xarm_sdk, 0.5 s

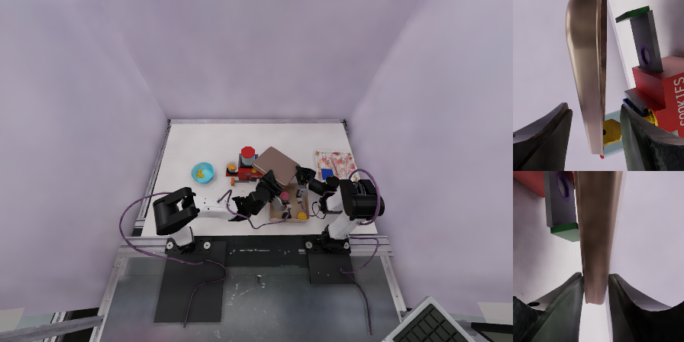R 329 -189 116, 58 81 -8, 31 -13 94, 21. L 267 -53 168, 78 -56 -28, -14 28 -95, 47. Camera -164 14 945, 51 -1 -86, 0 -100 1
right.set_servo_cartesian([329.2, -189.4, 115.6, 94.7, -18.9, 142.7])
right.set_gripper_position(202)
left.set_servo_cartesian([267.5, -52.8, 168.4, -106.5, 7.9, -127.8])
left.set_gripper_position(462)

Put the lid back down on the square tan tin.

right.set_servo_cartesian([329.1, -189.5, 115.7, 94.7, -18.8, 142.7])
right.set_gripper_position(152)
left.set_servo_cartesian([272.3, -51.0, 165.7, -108.6, 8.0, -126.9])
left.set_gripper_position(458)
